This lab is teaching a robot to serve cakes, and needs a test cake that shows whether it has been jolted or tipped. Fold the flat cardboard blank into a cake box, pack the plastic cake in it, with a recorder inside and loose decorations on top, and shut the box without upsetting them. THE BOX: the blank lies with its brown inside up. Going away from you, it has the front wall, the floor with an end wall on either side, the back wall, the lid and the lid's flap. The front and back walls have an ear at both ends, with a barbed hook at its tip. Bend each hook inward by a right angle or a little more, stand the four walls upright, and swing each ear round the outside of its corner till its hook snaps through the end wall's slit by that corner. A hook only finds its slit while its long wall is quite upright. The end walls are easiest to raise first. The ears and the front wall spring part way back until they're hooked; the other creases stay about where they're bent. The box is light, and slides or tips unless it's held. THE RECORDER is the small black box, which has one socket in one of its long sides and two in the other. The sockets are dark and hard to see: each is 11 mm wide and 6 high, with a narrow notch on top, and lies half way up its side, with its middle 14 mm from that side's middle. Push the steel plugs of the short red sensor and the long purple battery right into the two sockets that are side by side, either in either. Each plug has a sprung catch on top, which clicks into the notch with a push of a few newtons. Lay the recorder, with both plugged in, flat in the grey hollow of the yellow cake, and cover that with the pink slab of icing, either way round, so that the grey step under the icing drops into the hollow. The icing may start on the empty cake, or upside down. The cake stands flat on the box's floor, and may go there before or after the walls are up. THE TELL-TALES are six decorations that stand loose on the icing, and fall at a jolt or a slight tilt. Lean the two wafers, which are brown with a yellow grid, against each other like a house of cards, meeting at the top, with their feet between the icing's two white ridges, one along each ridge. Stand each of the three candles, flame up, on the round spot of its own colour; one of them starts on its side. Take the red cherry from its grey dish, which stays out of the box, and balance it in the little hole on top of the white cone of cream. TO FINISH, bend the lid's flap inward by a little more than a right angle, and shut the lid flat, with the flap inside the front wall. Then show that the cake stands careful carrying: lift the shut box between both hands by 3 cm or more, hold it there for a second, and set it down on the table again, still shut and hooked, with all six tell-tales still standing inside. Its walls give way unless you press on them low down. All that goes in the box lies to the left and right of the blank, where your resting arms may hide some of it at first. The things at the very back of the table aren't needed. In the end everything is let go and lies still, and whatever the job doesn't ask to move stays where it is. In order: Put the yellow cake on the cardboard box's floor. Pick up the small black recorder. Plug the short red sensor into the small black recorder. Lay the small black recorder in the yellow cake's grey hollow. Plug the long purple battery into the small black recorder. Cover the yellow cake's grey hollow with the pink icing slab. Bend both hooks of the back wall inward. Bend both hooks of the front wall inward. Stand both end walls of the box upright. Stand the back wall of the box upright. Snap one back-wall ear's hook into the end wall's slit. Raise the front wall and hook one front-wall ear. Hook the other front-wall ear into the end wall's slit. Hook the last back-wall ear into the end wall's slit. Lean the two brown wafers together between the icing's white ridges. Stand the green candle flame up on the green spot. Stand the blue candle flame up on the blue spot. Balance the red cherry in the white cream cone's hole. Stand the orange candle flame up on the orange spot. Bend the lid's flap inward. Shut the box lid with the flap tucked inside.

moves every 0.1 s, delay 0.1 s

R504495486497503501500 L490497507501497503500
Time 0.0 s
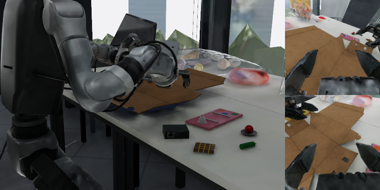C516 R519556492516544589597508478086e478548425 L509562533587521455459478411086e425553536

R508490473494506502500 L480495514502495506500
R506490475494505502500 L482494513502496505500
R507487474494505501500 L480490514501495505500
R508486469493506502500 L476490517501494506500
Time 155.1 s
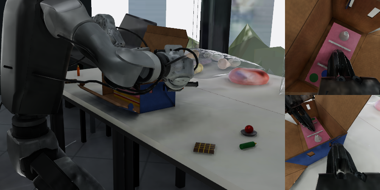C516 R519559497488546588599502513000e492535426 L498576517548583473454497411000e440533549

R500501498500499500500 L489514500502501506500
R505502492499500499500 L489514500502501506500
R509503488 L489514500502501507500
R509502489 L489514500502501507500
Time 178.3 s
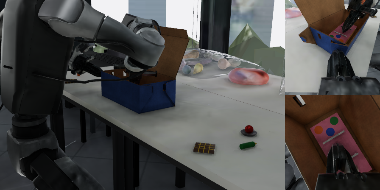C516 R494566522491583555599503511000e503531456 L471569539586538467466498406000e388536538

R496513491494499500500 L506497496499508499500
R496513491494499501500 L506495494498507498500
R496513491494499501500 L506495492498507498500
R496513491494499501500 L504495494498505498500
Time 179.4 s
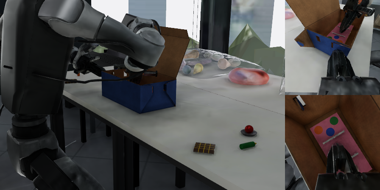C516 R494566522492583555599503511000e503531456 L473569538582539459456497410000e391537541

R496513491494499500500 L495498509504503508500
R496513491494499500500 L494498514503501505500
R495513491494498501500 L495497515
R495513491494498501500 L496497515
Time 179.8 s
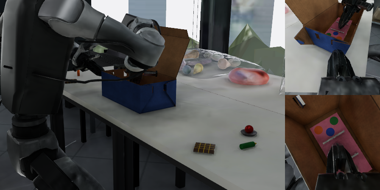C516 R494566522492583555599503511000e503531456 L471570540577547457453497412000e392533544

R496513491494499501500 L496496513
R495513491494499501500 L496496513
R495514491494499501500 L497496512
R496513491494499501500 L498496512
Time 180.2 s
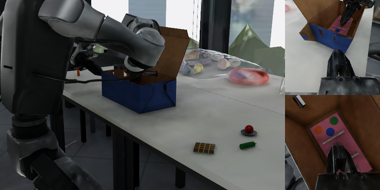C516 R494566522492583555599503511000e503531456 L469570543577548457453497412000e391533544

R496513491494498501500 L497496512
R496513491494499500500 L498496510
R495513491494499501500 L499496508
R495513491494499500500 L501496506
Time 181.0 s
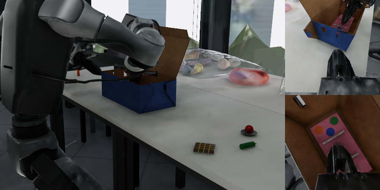C516 R494566522491583555599503511000e503531456 L467570545577548457453497412000e391532544

R495513491494499501500 L502496504
R496513491494499500500 L502496504
R495513491494499501500 L502496504
R495513491494499501500 L502496504
R495513491494498501500 L502496504
R495513491494498501500 L502496504
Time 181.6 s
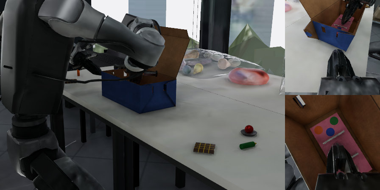C516 R494566522491583555599503511000e503531456 L467570545577548457453497412000e391532544

R496513491494499500500 L502496504
R495513491494499501500 L501498503
R496513491494499500500 L500499502
R495513491494498501500
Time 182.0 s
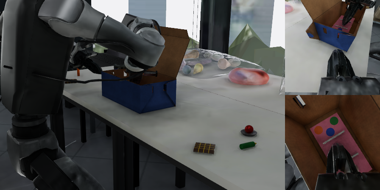C516 R494566522491583555599503511000e503531456 L468569546577547458453497412000e391532544

R495513491494498501500
R496513491494499500500
R495513490494499501500 L500499515500500501500
R496513491494499500500 L499499530
R495513491494498501500 L499500529
R496514490494499501500 L505503528
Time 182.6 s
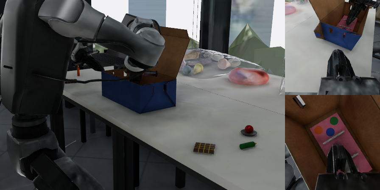C516 R494566522491583555599503511000e503531456 L468568553577547458453498412000e394533546

R496513491494499500500 L513503529
R495513491494499501500 L517504532501499501500
R496514490494499500500 L521508523500499503500
R495513491494498501500 L526508513500499504500
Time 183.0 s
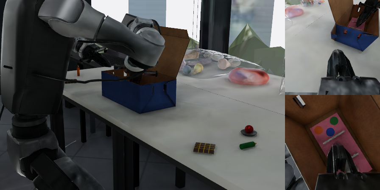C516 R494566522491583555599503511000e503531456 L474567563579545458454499411000e404535549

R495513491494498501500 L527507506500500504500
R496514491494499501500 L519508504500500504500
R495513491494499501500 L515507499500500503500
R495513491494499501500 L513506496
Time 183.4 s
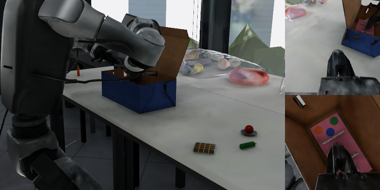C516 R494566522491583555599503511000e503531456 L483567565578546458454498411000e413536551

R495513491494499500500 L513504494
R495513491494498500500 L513501494
R495513491494498501500 L511501494
R496514490494498501500 L510501494
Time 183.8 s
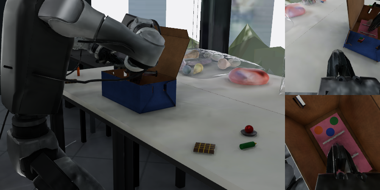C516 R494566522492583555599503511000e503531456 L487568564578547458454497411000e416537551

R496514490494499501500 L510501494
R495513491494499501500 L510500495
R495513491494499500500 L509500495
R495513490494499500500 L506500496
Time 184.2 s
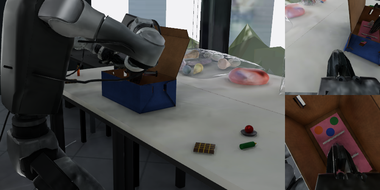C516 R494566522491583555599503511000e503531456 L490569563578547458454497411000e418537551

R495513491494498501500 L503500497
R496514490494499501500 L503500498
R497514490494499500500 L503500498
R495513490494499501500 L502500498
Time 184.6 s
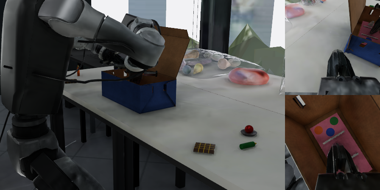C516 R494566522491583555599503511000e503531456 L490569563578547458454497411000e418537551

R496514490494499501500 L502500498
R496514490494499501500 L502500498
R497514490494499500500 L502500499
R496514490494499500500 L502500498
R496514490494499501500 L502500498
R496514490494499501500 L502500498
R496514490494499501500 L502500498
R496514490493499500500 L502500499
R496514490493499500500 L502500499
R496514490494499500500 L502500499
R495513491494498501500
R496514491494498501500
R496514490494499501500 L502500499
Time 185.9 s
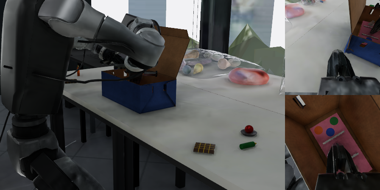C516 R494566522492583555599503511000e503531456 L490569563577548458454497411000e418537551

R495513490494499501500 L502500499
R495513490494499501500
R496514490494499501500
R496514490494499501500 L500500494
R496514490494499500500 L498501488
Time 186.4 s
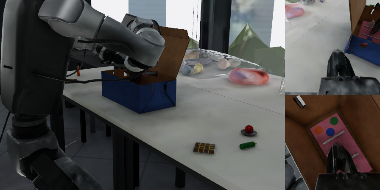C516 R494566522491583555599503511000e503531456 L491569562577548458454497411000e418537551

R496514490494499500500 L496500484499501500500
R496514490493499500500 L497498485
R496514490493499501500 L497496486
R496514490493499501500 L496496483
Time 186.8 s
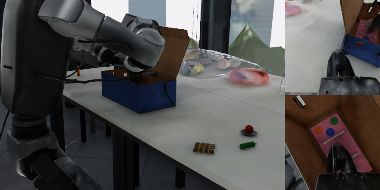C516 R494566522491583555599503511000e503531456 L489570558577549458454497411000e415538550

R495513490494498501500 L495496483
R496513491494499500500 L495496484498502499500
R496513491494499500500 L497495486
R496514490494499500500 L498496488
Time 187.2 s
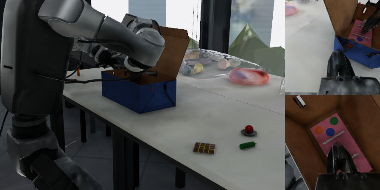C516 R494566522492583555599503511000e503531456 L488570553576549457453497412000e411539549

R495513490494498501500 L499496488
R496514490494499501500 L500497489499501498500
R497514490494499501500 L500497490
R496514490494499501500 L501496490
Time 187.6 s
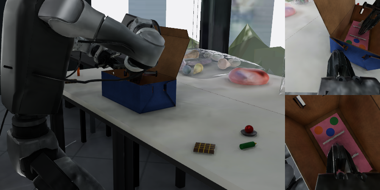C516 R494566522492583555599503511000e503531456 L488570550577548458453497412000e409539549

R496514490494499501500 L502496490498501498500
R496514490493499500500 L502496489497502498500
R496514490493499500500 L502495488497503498500
R496514490494499500500 L502495487497503498500
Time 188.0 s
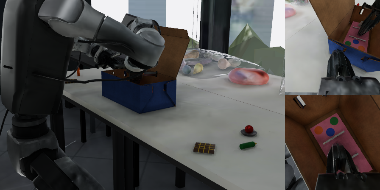C516 R494566522491583555599503511000e503531456 L488569549577548458453497412000e409539549

R495513490494498501500 L502496490497502498500
R495513490494498501500 L502496490497503498500
R496514490493499501500 L501496490497503498500
R496514490494499501500 L501496490497503498500
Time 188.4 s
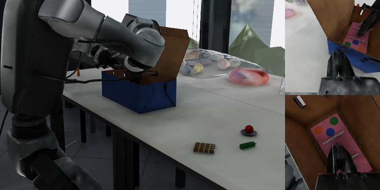C516 R494566522491583555599503511000e503531456 L488569548577548458454497411000e409539549

R496514490494499500500 L501496490497503498500
R496513491494498500500 L501496490497503498500
R496514490493499501500 L499497495498502499500
R496514490493499501500 L498499499499501500500
R495513491494498501500 L494499505
R496513491494499500500 L491500511499500500500
R495513491494499500500 L492500512
R495513491494499500500 L493499512
R495514490494498501500 L494499510
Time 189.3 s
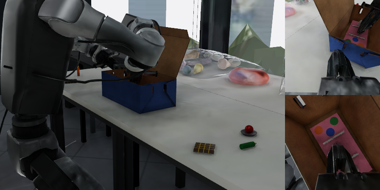C516 R494566522492583555599503511000e503531456 L486570551577548457453497412000e408538549

R496514490494498501500 L493499510
R496514490494499501500 L494499509
R496514490493499501500 L494499509
R496514490494499500500 L494498509
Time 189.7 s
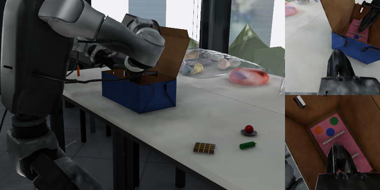C516 R494566522491583555599503511000e503531456 L484570553577548457453497412000e408538549

R496514490494499500500 L494498509
R495513491494499500500 L496498506
R496514490493499501500 L498499504
R496514490493499501500 L498498503
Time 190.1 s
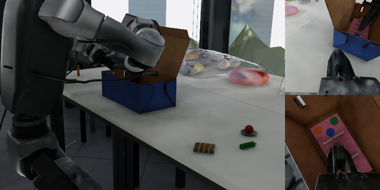C516 R494566522491583555599503511000e503531456 L483570555577548457453496412000e408538549

R495513490494498501500 L499498502
R496513491494498500500 L499498501
R496513491494498500500 L499498501
R496514490494499501500 L499498501
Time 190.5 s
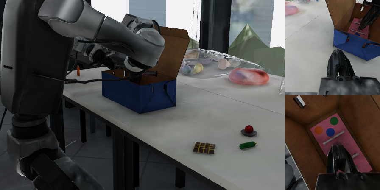C516 R494566522491583555599503511000e503531456 L483570556577548457453496412000e407538549

R495513490494499501500 L499498501
R495513490494499501500 L499498501
R496514490494499500500 L499498501
R496514490493499501500 L499498501
R496514490493499501500 L499498501
R496514490493499501500 L499498501
R495513490494498500500 L499498501
R495513490494498500500 L499498501
R495513490494498500500
R496514490494499500500
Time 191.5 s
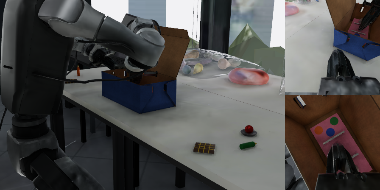C516 R494566522491583555599503511000e503531456 L482569556577548457453496412000e407537549

R496514490493499501500
R496514490493499501500
R496514490493499501500
R496508494496499500500 L492501505502496507514
R496503498498498500500 L483503510503493514506
R496500501499498500500 L478504512503491518509
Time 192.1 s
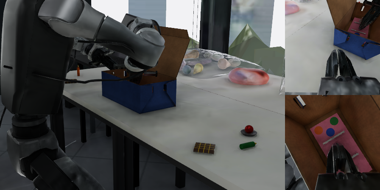C516 R494566522492583555599503511000e503531456 L480569557576552460455496411005e406536550

R497496504501499500500 L479503512502490518505
R497482504 L478503513502489518516
R498468504 L477503513502489519512
R499460500 L476504514502489519517
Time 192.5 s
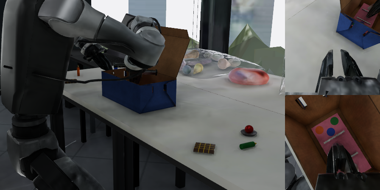C516 R494564522491583555599503511000e504530456 L471570562566569470467491406019e402528551

R501461495 L476504514502489519512
R508471482499500500514e508473485 L476504515502489518517
R512479473498500500506e506473475 L476504515502489518512
R508490480 L482505510501492513506
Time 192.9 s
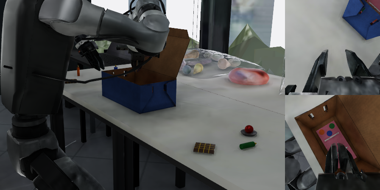C516 R497551517493584555600502509006e506523455 L463571567552583480481488403041e401522553

R505494480497499501507 L484504509501494512512
R510494475496500500511 L484504509502494511511
R518493467494502499507 L482503512503493513506
R512495479496501500500e497483482 L486504509502494510500
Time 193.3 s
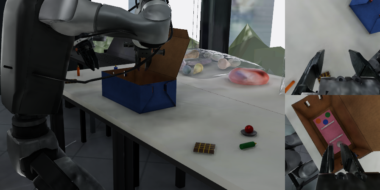C516 R501549508492586550600504508014e506517446 L457571569542589484490487401054e402519554

R513497478496502500512e496482481 L486503510503494510512
R514498473495502500512 L482504512503493512512
R517500466493503500506 L480503514503493513506
R512500477495502499500 L484503511502494510500
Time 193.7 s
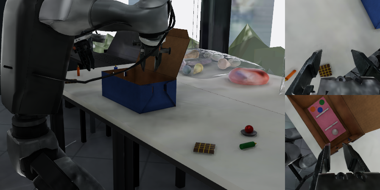C516 R506547498493589545600506504025e505511438 L453571571532594487497488401066e403517554

R514501476494503499511 L483504511503494511506
R515502472494503500511 L482503513503493512506
R521503464492504499506e488485481 L480503515504492513500
R515503476494502499500e491488488 L483504512503493511500
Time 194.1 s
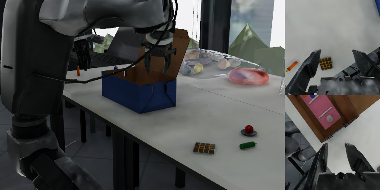C516 R511547488494592538600506500036e502508432 L448572573522597490502489401071e405516555

R514504476494502500511 L482504512503493511500
R515506471494503501511 L482503513503493512500
R521505463492505499506 L480503513503492513500
R516504475494503499500 L483503511503494511500
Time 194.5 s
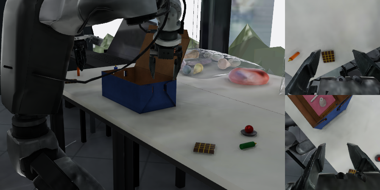C516 R515548478495595531600507496046e498504427 L443572576511599493510492401071e407515556

R516506474494503499512 L482504510503494511500
R517507469493504500512 L482503511503493512500
R521508462492505499507 L480503513504492513500
R516506473494503499500 L484503511503494511500
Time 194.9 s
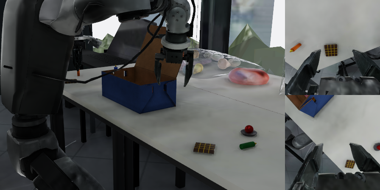C516 R520550468495597524599507491057e495503423 L439572578500600495516495401071e409515556

R516508472494503499512 L489502508502496507500
R517509468493504499512 L494501506502498503500
R521511461491505499507 L495501505502498502500
R516508472493503499500 L497500505502498501500
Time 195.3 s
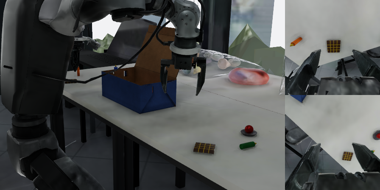C516 R525553458496598518599507487069e493502422 L436573579493600495520497402071e410514557

R516510471492504499500 L498499505
R516513469491504500500 L498499505
R517514466491505500500 L498500504
R514512471492504500500 L498500504
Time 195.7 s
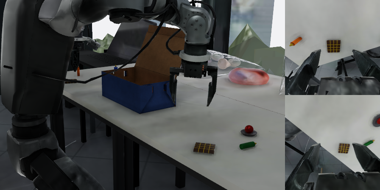C516 R530557449496599509598506482069e493503421 L436573579493600496520497402071e410515556

R512512476493504499500 L498500504
R510512482493503499500 L498500504
R508511485493502500500 L498500504e502495500
R507508486494502500500 L498500504e502494500
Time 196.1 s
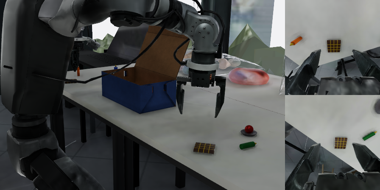C516 R533561443496600503597505478069e494505422 L436572579493600496520498402071e410514557

R506507487495502499500 L497501502
R505507488495502499500 L496502502
R505507490495502500500 L497500504
R505507489495502500500 L497500504
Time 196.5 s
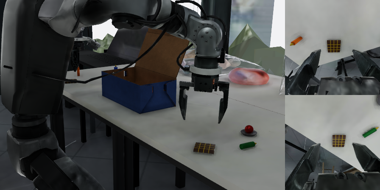C516 R534563440495600499597504476070e495506423 L435573579493600496520497402071e411513557

R505506489496502500500 L498500504
R503504491497501499500 L498499504
R503502494 L498499504
R502501496 L498499504
